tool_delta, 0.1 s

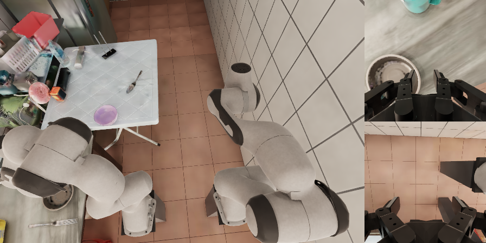R 203 857 487, 2 100 -5, 12 -5 -99, 85. L -730 1010 284, -7 100 -2, 31 4 95, 32. Camera 1164, -2 88 48, 100 2 0

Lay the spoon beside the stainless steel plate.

L510590488498504526500
